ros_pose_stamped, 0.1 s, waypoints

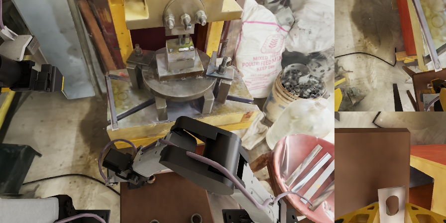R 176 116 618, 25 18 -95, 95 13 28, 21. L 278 317 999, 44 -2 -90, -2 -100 2, 94. Camera -59 -19 1347, 58 2 -81, 0 -100 -2
right_pose: {position: {x: 0.1759, y: 0.1156, z: 0.6179}, orientation: {x: 0.642, y: 0.750, z: 0.153, w: 0.037}}
right_gripper: {position: 0.0209}
left_pose: {position: {x: 0.2784, y: 0.3166, z: 0.9989}, orientation: {x: 0.974, y: -0.010, z: 0.228, w: 0.010}}
left_gripper: {position: 0.0939}

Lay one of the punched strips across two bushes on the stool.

right_pose: {position: {x: 0.1701, y: 0.1086, z: 0.6023}, orientation: {x: 0.642, y: 0.753, z: 0.138, w: 0.048}}
right_gripper: {position: 0.0000}
left_pose: {position: {x: 0.2785, y: 0.3168, z: 0.9991}, orientation: {x: 0.973, y: -0.009, z: 0.229, w: 0.010}}
left_gripper: {position: 0.0940}
